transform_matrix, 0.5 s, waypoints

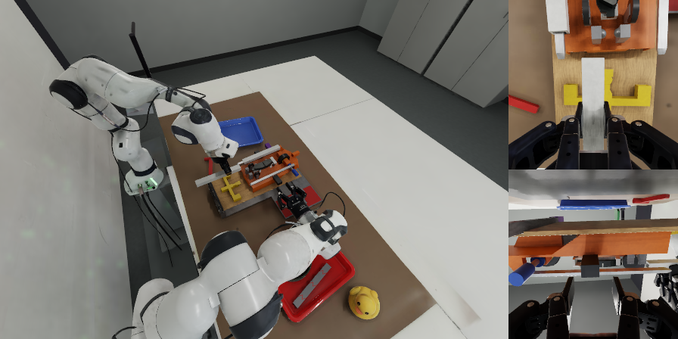R 590 -109 135, -7 100 2, -100 -7 2, 47. L 381 47 191, 17 2 -99, 2 -100 -2, 25. Camera 245 -528 951, 26 55 -79, 90 -43 0
right matrix: -0.023 -0.997 -0.073 0.590 0.014 -0.074 0.997 -0.109 -1.000 0.022 0.015 0.135; gripper: 0.047
left matrix: 0.985 0.018 0.170 0.381 0.014 -1.000 0.025 0.047 0.171 -0.022 -0.985 0.191; gripper: 0.025

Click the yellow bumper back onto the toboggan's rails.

right matrix: -0.011 -0.998 -0.061 0.593 0.014 -0.061 0.998 -0.105 -1.000 0.010 0.015 0.137; gripper: 0.046
left matrix: 0.982 0.053 0.180 0.367 0.051 -0.999 0.018 -0.027 0.181 -0.009 -0.983 0.176; gripper: 0.000
